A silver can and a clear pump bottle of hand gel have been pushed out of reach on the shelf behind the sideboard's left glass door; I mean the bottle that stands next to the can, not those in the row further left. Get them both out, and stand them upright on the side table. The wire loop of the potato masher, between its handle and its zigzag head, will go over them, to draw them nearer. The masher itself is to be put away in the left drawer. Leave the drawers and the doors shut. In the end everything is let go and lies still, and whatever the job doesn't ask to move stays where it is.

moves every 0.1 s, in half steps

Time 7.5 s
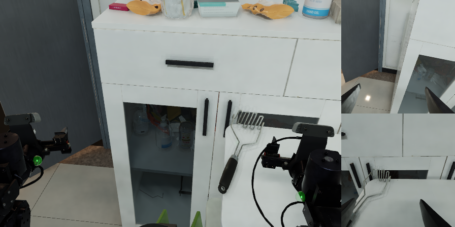C534 R573618391511509599599507489088 L422623409510510599599486492088

L506500501500500500460
L511502505498500500460
L521502512498498502466
L534500517498498502485
L542496520498498502495
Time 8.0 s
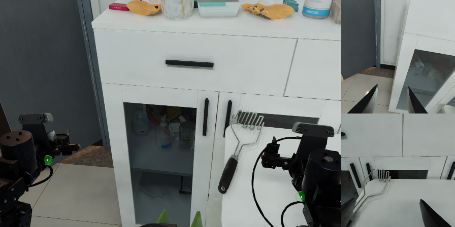C534 R573618391511509599599507489088 L429627411512516598599488489040

L545492524500496500500
L549488527500496500500
L553486529502496498500
L564488532500496498500
L570492535498496498500
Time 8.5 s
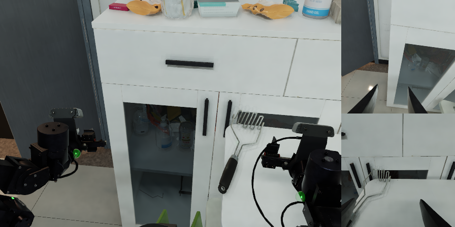C534 R573618391511509599599507489088 L444629417513523596599492489040

L584496540496498498500
L597502544492498501500
L609506547490498501500
L616510550488498503500
L618518550484500506500
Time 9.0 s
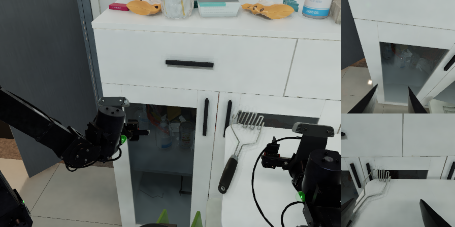C534 R573618391511509599599507489088 L471631428514533594599494487040

L618520548483500506500
L615522546483500508500
L613522545483500508500
L605522543485500508500
L601520542485500508500
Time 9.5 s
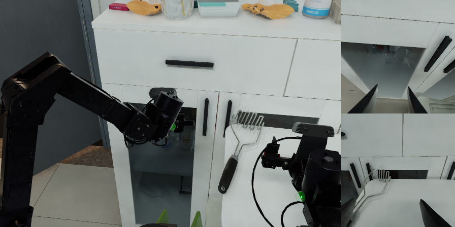C534 R573618391511509599599507489088 L501636440514545588599497486040

L594520539485500508500
L592518535485502508500
L578520532487502507500
L568518531489502507500
L550518533490500505500
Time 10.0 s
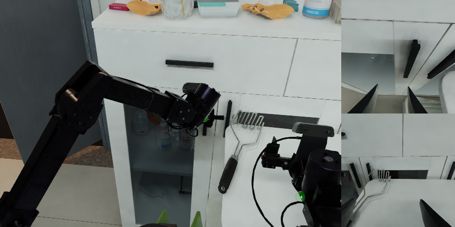C534 R573618391511509599599507489088 L522641450514554583599500484040

L538516534492500505500
L528516537
L520518542
L512516543
L508514541
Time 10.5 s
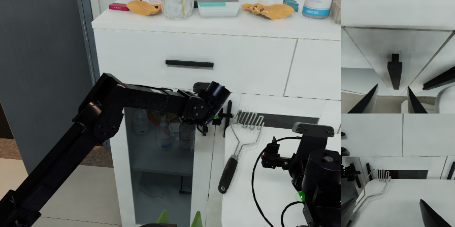C534 R573618391511509599599507489088 L530646459513557581599500484040

L505506530
L502504520
L499498510500500502460
L498494504500500502460
L498492502500500500475
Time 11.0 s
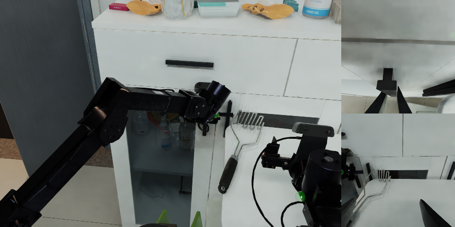C534 R573618391511509599599507489088 L531648462514558581599500483013

L490492505502498504487
L492492505502498504487
L492492505502498502487
L492492505
L492494505
L492494505
L492494505
L492494505
L492494505
L492494505
L492494505
L492496505
L494496505
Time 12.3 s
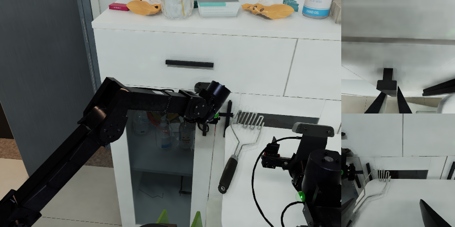C534 R573618391511509599599507489088 L531648462514558580598500482013

L492496505
L494496505
L494496505
L494496505
L494496505
L494496503
L494496505
L494496505
L494496503
L494498497500500502490
L491498491
L487498473500508502490
L484498457502512500490
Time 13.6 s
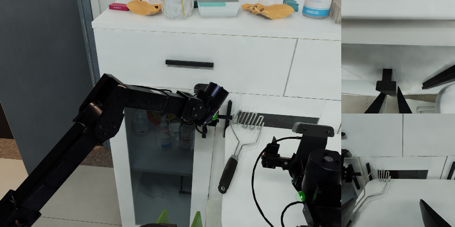C534 R573618391511509599599507489088 L530648457518558579597501478014

L476498442502518500490
L473498432502522500490
L464498423502526500490
L460498420504528498490
L451496417504530498490
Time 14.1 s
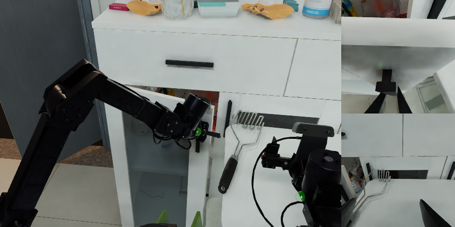C534 R573618391511509599599507489088 L522648437536559572589501455014

L445496415504532498490
L433496412504534498490
L425496411504536496490
L413496412504540496490
L405496415503542494490
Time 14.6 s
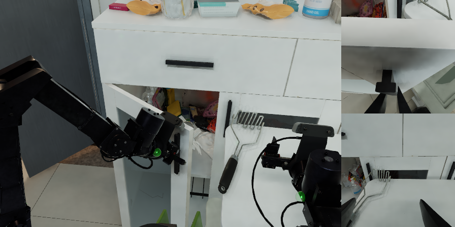C534 R573618391511509599599507489088 L502648413558560555569501427014

L395496422503542494490
L392496429503542492490
R498500500498500500469 L387496439501542492490
R494500501496502500469 L386496447501542494490
R486502503492504503482 L395496460501540494490
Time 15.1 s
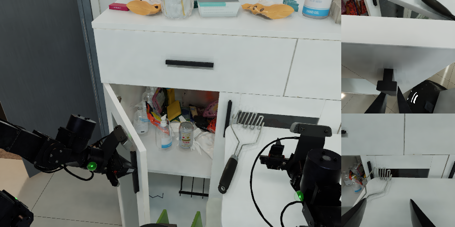C534 R571619391510511599599507489059 L473648396575559530538499407013

R482500504488508505500 L406496469501536494490
R477500506485512508500 L419496478501532494490
R473502507481516508500 L428496483500530496490
R467504507475520511500 L438496488499528494490
R463504510473522513500 L443496490501528494490
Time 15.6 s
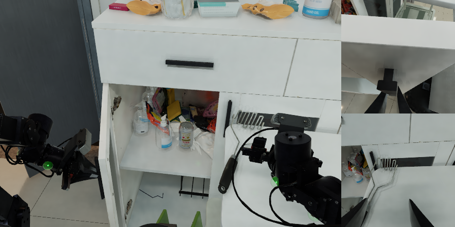C534 R562621393516529594598509481057 L451648392580559512515499401013

R457506510471522513500 L443496494501528492490
R453508509469524515500 L443496496501528492490
R451510509465524516500 L432496501501530490490
R450512507465524516500 L420496504501534488490
R454514505467524513500 L417496511501536488490
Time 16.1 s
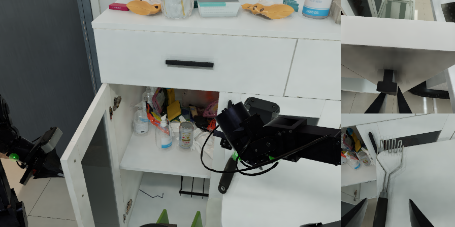C534 R548622397525556579592511463057 L430648393580560492491499400013

R456514505469522513500 L419498514499534488490
R464512502473516511500 L439498514499528488490
R470510499477512508500 L459500512497522488490
R481506496483508506500 L483500506495514488490
R489504495488506503500 L498500500495508488490
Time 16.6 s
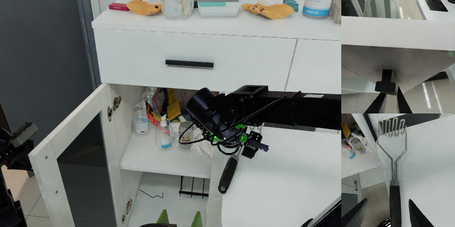C534 R540625398528571564587510451057 L413647398577560478472501404014

R498502496494504501500 L510500495493504489490
L516500494493502489490
L519500492493500491490
L519500492491500491490
L519502492491500491490
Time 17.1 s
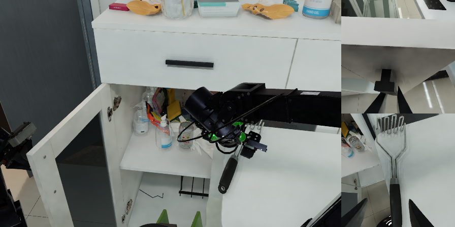C534 R540625398528573563586510450057 L412647398577560477470502405014

L519500492491500491490
L519500492491500491490
L519500492491500491490
L519500492491500491490
L519500492491500491490
L519500492491500491490
L519500492491500491490
L519502492491500491490
R500510502 L516500494493500493490
R498520502 L510500495495500494490
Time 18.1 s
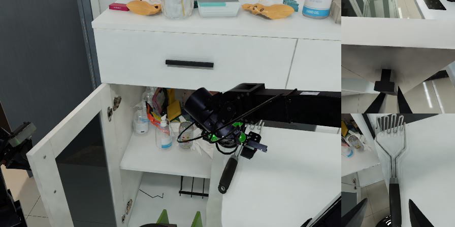C534 R540626398529573562586509450057 L412647398577560477470502405014

R498548504 L508502497495500494505
R497568508 L506502497496500496500
R495572511 L508502497496500496508
R493564513 L506502497494498497500
R495552511 L504502498494496497514
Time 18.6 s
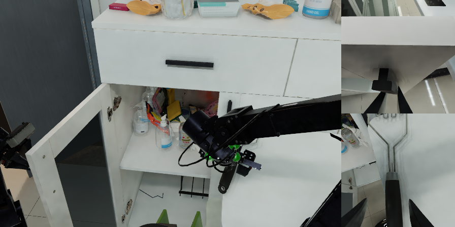C534 R539641399530573562586508449057 L411648398576561477468505405018

R497544506 L504500498492496497500
R496540504 L512498501491494495500
R496538504 L521496508491490493492
R498528504 L523496508491488491512
R498522502 L525496506491488489514
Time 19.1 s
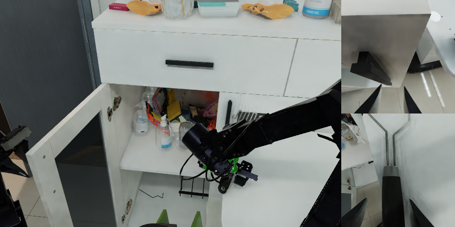C534 R539649399529572562586509449057 L407649396570566473463502407034

R498512502500500500460 L526488519495482488510
R500506500500500500460 L521482524495480494500
R498492498500500500460 L503466534501472508500
R496482496500500500472 L492452539502464516500
R493460493502500500472 L496436543502452518500
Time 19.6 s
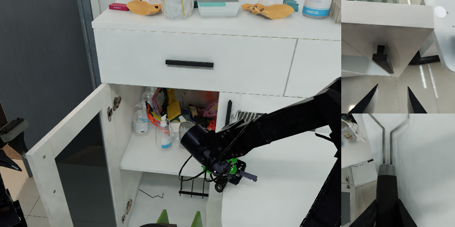C534 R538649399529573561586508450029 L402643399562576481473499404039

R491442493502500502472 L508428543501444514500
R493440493 L516430543501444508500
R497450492 L520436542502448502500
R501466494 L524448538502456496500
R502474498 L526456536503462494500
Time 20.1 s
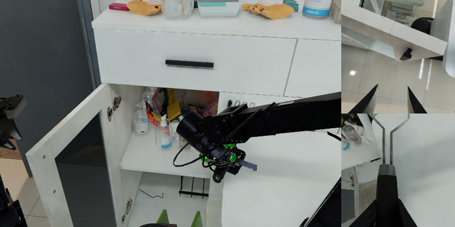C534 R536639397528574561586508450029 L399629404549587500504498400039

R504482502 L529470529503472490500
R504488504506502497490 L529478527505480487500
R505490506506502497490 L527486525504486483500
R505490506506502497490 L527490523506490483500
R505490506506502497490 L528492521506492481500
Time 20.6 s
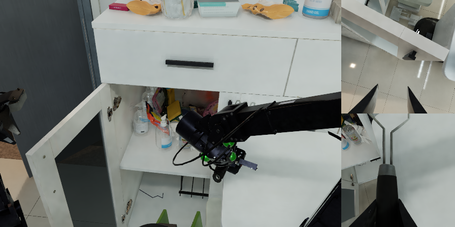C534 R536638396528574561586508450029 L399626405546589504512498401039

R505490506506502497490 L528494521506492481500
R503492506 L528494521506492481500
R502496504 L528494521506492481500
L526494521506494483500
L520494516505496487500
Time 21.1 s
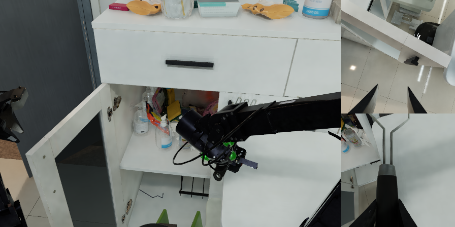C534 R536637397530573562586508450029 L402626406550587506514499401039

L513494511503496490500
L509496507501498494500
L504498504
hold
hold
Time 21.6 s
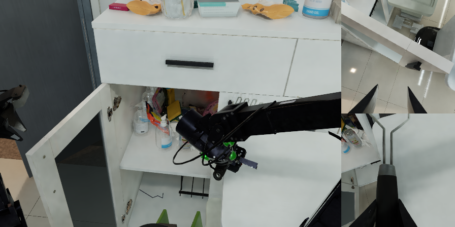C534 R536637397530572562586509449029 L403626407552585507515499401039

hold
R484500500500494500490 L501498506502494500500
R470500501500488500490 L501498514506488499500
R430502503500474500490 L503498532512470499500
R396506507498462502490 L505496546516456498500
R382534522498456502490 L508484559521446492500
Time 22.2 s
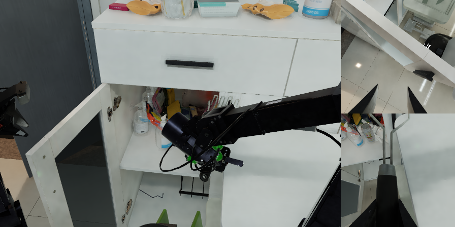C534 R523638398519572567593508465029 L404625413551583524535505406039

R379560535498454502490 L509476567525440485500
R409590552496464502490 L513462569528440475500
R434606565498474504490 L517452567531442469500
R459604587498482504490 L524438556532450459500
R460592601501482506490 L529426549531456453500
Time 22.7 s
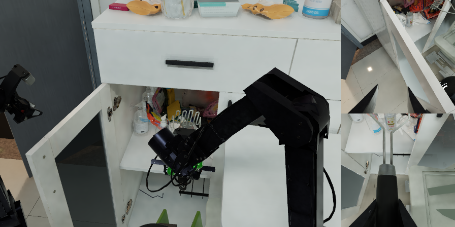C534 R509662413507573568599505484029 L409616425549562561573509433039

R456564619503482508490 L546430537527464449500
R455548629505480508490 L559434530523470447500
R457538633505480508490 L583456528513476448500
R459538631503478506490 L600474530505478449500
R461536629501478506490 L604484530499476452500
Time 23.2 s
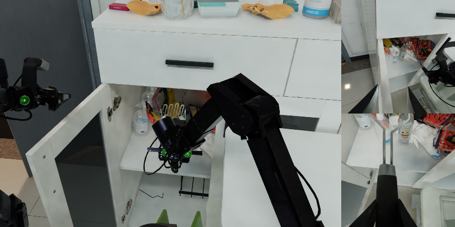C534 R503674445499571570600507494029 L431609430556536574583481447039

R463534626501480506490 L598482532499472454500
R469524606500484504490 L585480529502472458500
R475518585498488504490 L571480529504474461500
R476512561498490504490 L553480527505478469500
R479508546498492504490 L542480522506482475500
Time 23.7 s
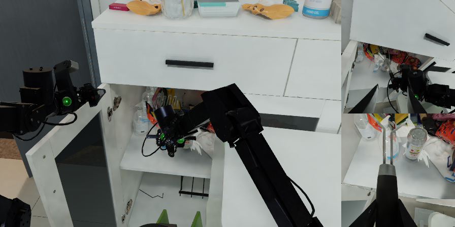C534 R500680468496571571600507499029 L452609434555524580580455459039

R481504528498492504490 L526480517506484481500
R482500518499492506490 L513482513507488487500
R483498510499494506490 L501482510507490493500
R482498504499494506490 L497484508508492497500
R484496502499494506490 L493486509506494497500
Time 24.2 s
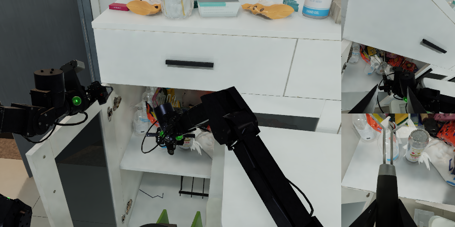C534 R500681471496572570600506499029 L456608435553521582578450463039

R482496502501494506490 L493486507506496499500
R482496502501494508490 L493486507508496499500
R482496502501494508490 L495486507508496499500
R486494503501494506490 L494488505506496499500
R492496503 L496494502
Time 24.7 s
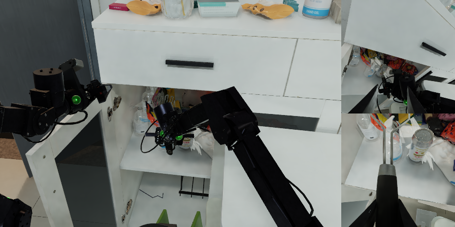C534 R498681471493572569600509502029 L456607435551519584578450463039

R494496503
hold
hold
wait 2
R498512504
R495524511
